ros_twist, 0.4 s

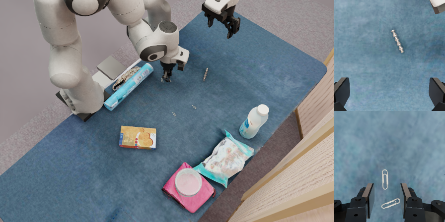R 201 88 47, 1 0 -100, 44 -90 0, 29. L 335 242 327, 2 0 -100, -100 2 -2, 85. Camera 699 -484 1163, -30 34 -89, 75 66 0

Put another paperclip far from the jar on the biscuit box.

right_twist: {linear: {x: -0.001, y: 0.001, z: -0.026}, angular: {x: 0.00, y: 0.00, z: 0.00}}
right_gripper: {position: 0.029}
left_twist: {linear: {x: 0.000, y: 0.000, z: 0.000}, angular: {x: 0.00, y: 0.00, z: 0.00}}
left_gripper: {position: 0.085}
